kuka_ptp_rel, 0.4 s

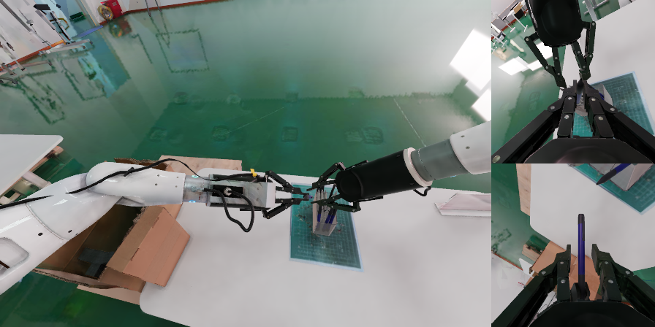R joints 116 -65 -99 37 -46 -73 149, 511 -36 237, 11 62 -78, -82 -39 -43, 30. L joints -78 41 63 -76 45 46 25, 478 -6 276, 33 -86 -39, -85 -9 -51, 9. Camera 215 21 707, 61 26 -75, 25 -96 -12

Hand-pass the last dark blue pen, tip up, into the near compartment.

R: PTP_REL {A1 2.45, A2 2.78, A3 0.00, A4 -0.89, A5 -0.04, A6 -3.28, A7 -1.14}
R: GRIP(31.6)
L: PTP_REL {A1 -6.45, A2 1.41, A3 6.08, A4 -1.49, A5 4.05, A6 -2.39, A7 -14.12}
L: GRIP(0.0)
